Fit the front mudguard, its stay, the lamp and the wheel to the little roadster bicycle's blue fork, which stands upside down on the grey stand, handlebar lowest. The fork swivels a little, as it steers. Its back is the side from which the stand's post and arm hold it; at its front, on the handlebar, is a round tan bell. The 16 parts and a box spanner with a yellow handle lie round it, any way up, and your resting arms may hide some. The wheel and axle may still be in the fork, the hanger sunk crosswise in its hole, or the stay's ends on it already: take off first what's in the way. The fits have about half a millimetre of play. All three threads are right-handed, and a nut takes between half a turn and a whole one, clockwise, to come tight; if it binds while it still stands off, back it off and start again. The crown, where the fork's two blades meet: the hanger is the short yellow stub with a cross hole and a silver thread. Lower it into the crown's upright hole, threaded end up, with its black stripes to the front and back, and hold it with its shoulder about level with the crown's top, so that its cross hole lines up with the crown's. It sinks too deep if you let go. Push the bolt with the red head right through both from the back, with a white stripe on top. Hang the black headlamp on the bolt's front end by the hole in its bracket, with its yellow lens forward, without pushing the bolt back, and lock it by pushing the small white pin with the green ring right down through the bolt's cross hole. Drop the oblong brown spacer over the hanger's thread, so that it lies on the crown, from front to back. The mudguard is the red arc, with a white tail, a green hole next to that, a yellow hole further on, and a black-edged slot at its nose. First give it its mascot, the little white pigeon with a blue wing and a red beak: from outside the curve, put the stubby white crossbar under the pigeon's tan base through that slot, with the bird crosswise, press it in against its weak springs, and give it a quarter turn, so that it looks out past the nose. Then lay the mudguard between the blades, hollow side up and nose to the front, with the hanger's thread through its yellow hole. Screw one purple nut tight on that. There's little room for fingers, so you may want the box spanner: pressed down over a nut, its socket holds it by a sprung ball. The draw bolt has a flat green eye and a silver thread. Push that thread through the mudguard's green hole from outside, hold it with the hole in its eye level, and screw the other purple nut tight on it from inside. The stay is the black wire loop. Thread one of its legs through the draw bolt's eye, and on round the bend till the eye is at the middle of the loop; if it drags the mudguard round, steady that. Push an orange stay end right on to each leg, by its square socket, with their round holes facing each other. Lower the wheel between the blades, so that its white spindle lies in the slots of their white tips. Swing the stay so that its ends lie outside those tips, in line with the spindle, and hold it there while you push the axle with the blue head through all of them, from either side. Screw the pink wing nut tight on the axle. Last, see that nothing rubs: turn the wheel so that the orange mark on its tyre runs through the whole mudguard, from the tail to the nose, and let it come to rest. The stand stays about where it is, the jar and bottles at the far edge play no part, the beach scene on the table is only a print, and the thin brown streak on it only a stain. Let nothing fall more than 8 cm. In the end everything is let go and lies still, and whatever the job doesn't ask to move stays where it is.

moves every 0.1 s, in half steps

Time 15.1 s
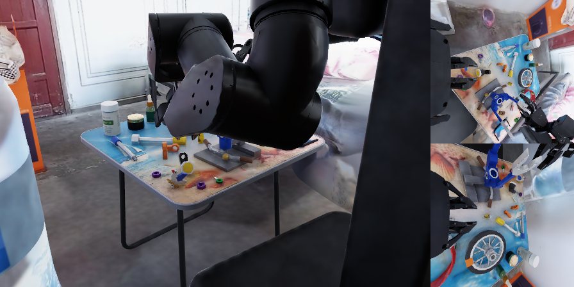C524 R505599519446580472450497587030e612524512 L483587454490579561598495521027e512535346

R520502505497508504500 L502508529504514499500
R518502504497508506500 L502510529504514501500
R518502502497508506500 L502508531504514501500
R514502502500506502500 L502508518502508500500
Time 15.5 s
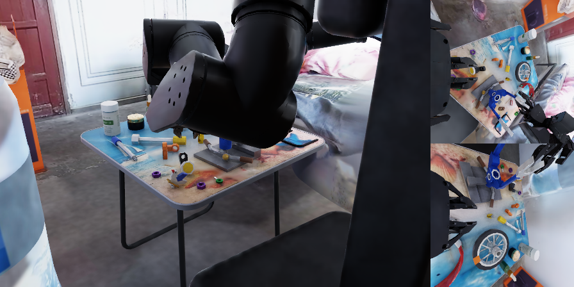C524 R508599520443578474455497589030e617525511 L484589459496577564599495512026e506535348

R514502500500506502500 L500506518502508500500
R514500502497506504500 L501508522502512498500
R520504505497508506500 L498508528504514501500
R518504504497508506500 L500508530504514501500
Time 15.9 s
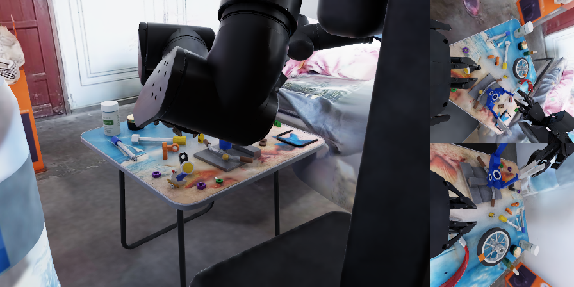C524 R511599521439576476460496591030e620525510 L484590464502575566600494503026e502534350

R520506501497508504500 L502510529504514501500
R514504502500506502500 L500506518502508500500
R514504502499506504500 L500508516502508500500
R514502502497506506500 L503508525504512499500
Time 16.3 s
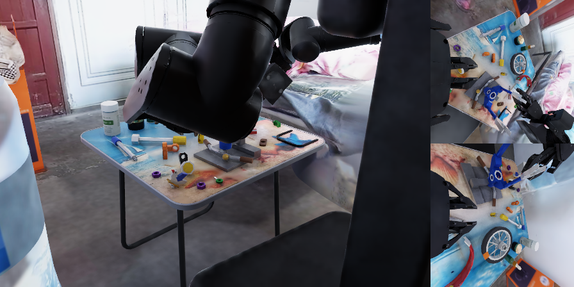C524 R513599521436574478464496593030e624525509 L485591469508573568600494496026e497534353

R520506503497508504500 L500510528504514501500
R520506505497508504500 L498510528504514501500
R518506502497508506500 L500508528504514501500
R514506502499506504500 L500506516502508500500
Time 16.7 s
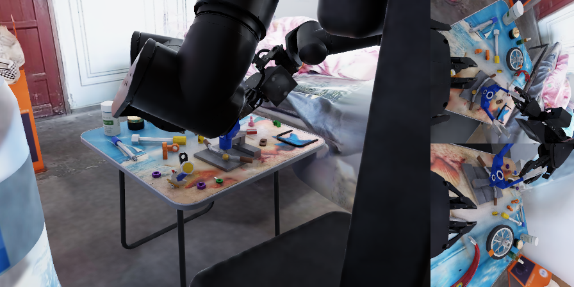C524 R516600522432571481469496595030e628525507 L485592474514571569599494486026e493534357

R514508502498506502500 L500506516502508500500
R514504502497506504500 L501508522502512500500
R520506505499508504500 L500510528504514501500
R522510505497508504500 L500510530504514501500
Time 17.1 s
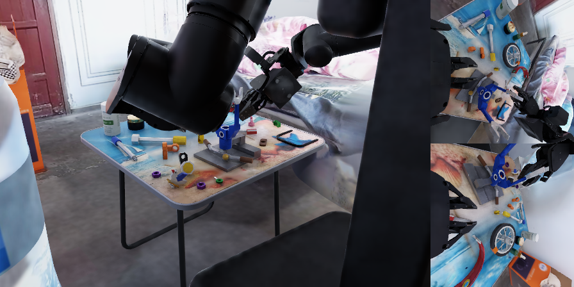C524 R519600523430569483473497596030e631525506 L485593479520569569597494478026e490535361

R520510503497508506500 L500510528502512500500
R514508504499506504500 L500506518502508500500
R516510502498506502500 L500506518502508498500
R516508504497508504500 L501508522504512499500
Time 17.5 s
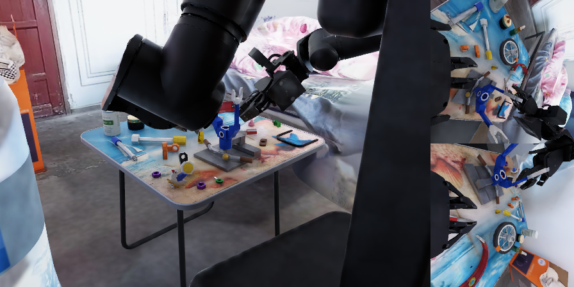C524 R521601524427567485478497597030e634526504 L486594483525568569595494471026e488535365

R521512507497508504500 L500508530504514501500
R522514505497508504500 L500510528504514501500
R522512505499510504500 L500508530504514501500
R514510502500506502500 L500508518502508500500
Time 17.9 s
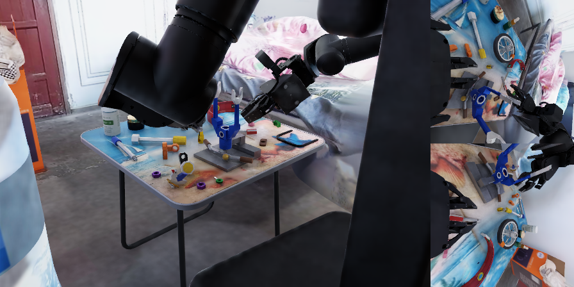C524 R525603525424564489483497599030e637526502 L486596489532566568592495462026e485535371

R514510500498504502500 L500506518502508500500
R516508504497506504500 L501508522502512500500
R520514505497510504500 L500508528504512501500
R522516505497510504500 L500510528504512501500
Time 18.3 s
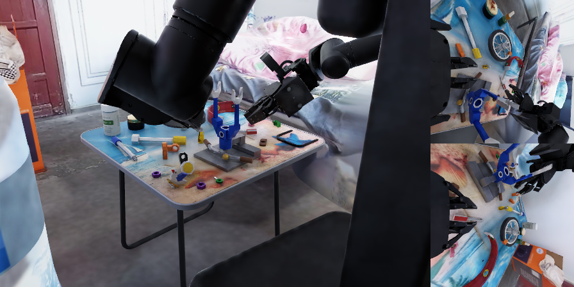C524 R527604526422562492488498599030e638526501 L487597494537564567589496454026e484535376

R520514503497508504500 L501510526504514501500
R514510502499506504500 L500506518502508500500
R512508502499506504500 L498506516502508500500
R514508502497506504500 L502508518502510498500
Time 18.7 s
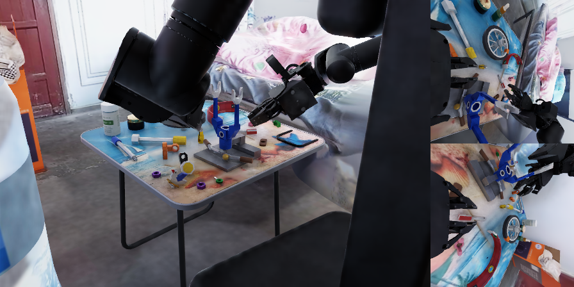C524 R530606527420560494492499600030e640527499 L487598498543562566585497448026e483535382

R514510502498506502500 L499508522502510500500
R514510502498506502500 L500508518502508500500
R512508502497506504500 L500506516502508500500
R512508502 L498506514502506500500
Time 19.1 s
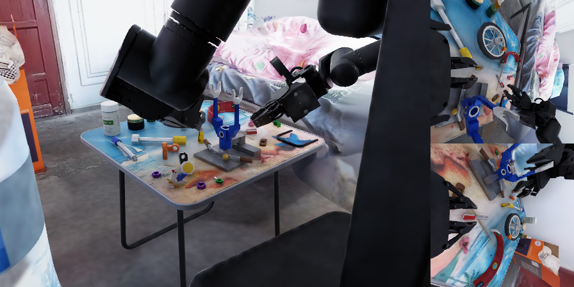C524 R532607527419558496496500600030e641527497 L487599501546561564582498443026e483535387

R510508501500504502500 L498504514502506500500
R508506501e502508484 L500504512502506500500
R508508501498504502500 L500504512502506500500
R506506499 L499504508
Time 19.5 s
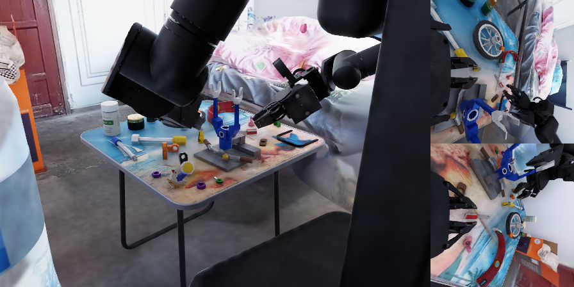C524 R533608528418557498498500600030e642528495 L487600504549560563580498440026e483535391

R506506499 L499504506
R504504499500502502500 L501502506500504500500
R506504501 L501502508
R506506499500504502500 L499502508500504500500
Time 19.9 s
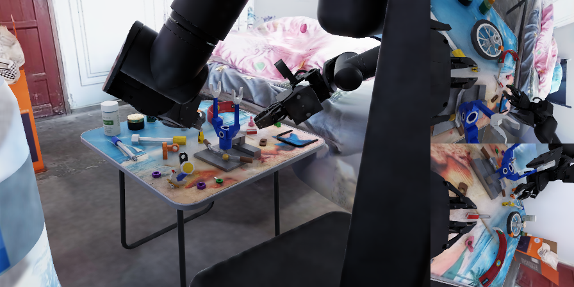C524 R534608528417556499499500600030e642528495 L487600505551560562578498438026e483535393

R506504501 L501504508
R506504499 L501504508502504500500
R506504501498504500500 L499502508
R506504501 L497504506500504500500
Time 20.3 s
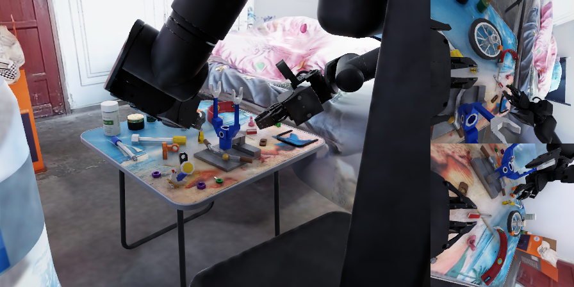C524 R535609528417556500501501600030e642528494 L487600507552559562577499436026e483534396

R506506499500502502500 L501502508500506500500
R506504501 L501504508
R508506499500502500500 L499504508502504502500
R506504499498502500500 L499502506
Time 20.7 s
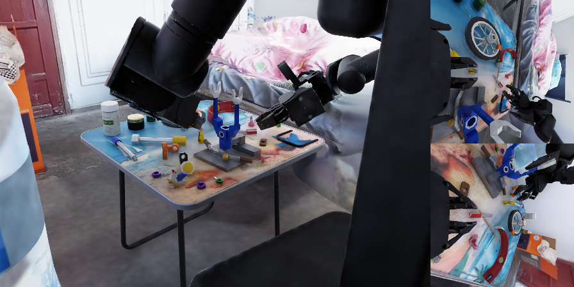C524 R536609528416555501502501600030e643529494 L488601508554559561575500434026e483534399

R502502498
hold
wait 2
R496506499 L504506503
R490508499502500500500 L507510507
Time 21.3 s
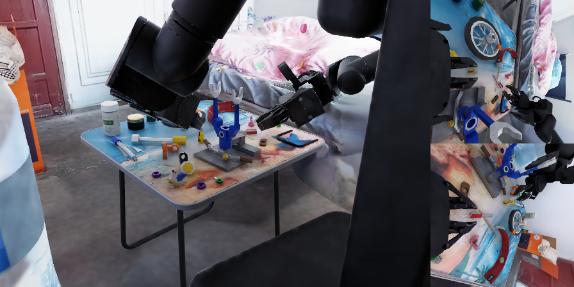C524 R536610528417555501502502600030e642529493 L488601509554559560575500434026e483534400

R486508500 L507510507
R484506500 L505508507
R486506500 L503508506
R488504498 L503508506
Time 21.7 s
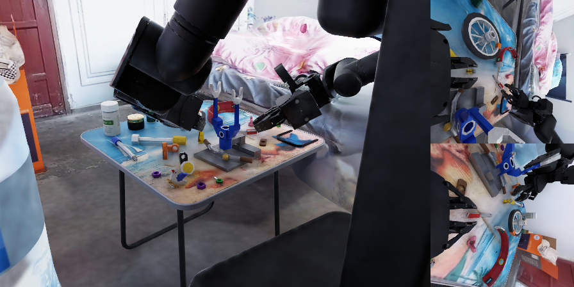C524 R533611528416555502502501600030e640530493 L489603510554559560575500433026e484534402

R490504499 L503506506
R490506499 L503506506
R492506499 L503504506
R492504499 L503506504
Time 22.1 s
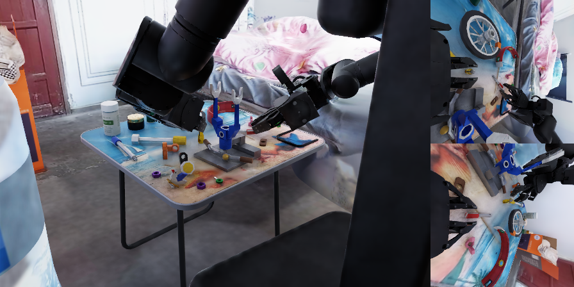C524 R532612528417555502503501600030e638532493 L490604511554559560575500433026e485534404

R492504499 L503504504
R490504499 L503506504
R492504499 L503504506
R492502499 L503506504e493494507
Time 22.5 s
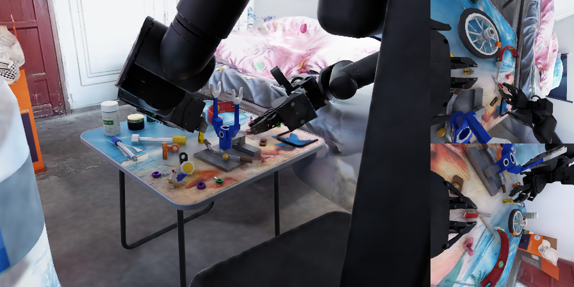C524 R530613529416555502503501600030e637532493 L491605512554559560575500433026e486534405

R494502499 L501502504e491492505
R492502499 L500504500
R492504499 L502504502
R492504499 L503506504
